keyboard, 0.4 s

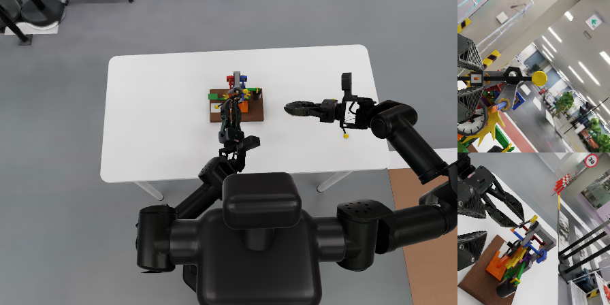R 200 1008 484, -90 35 26, 43 59 68, 17. L 0 1078 541, -1 -2 100, 76 65 2, 20. Camera 1250, -1 95 30, 100 1 0

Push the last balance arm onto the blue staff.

L> r1 z15
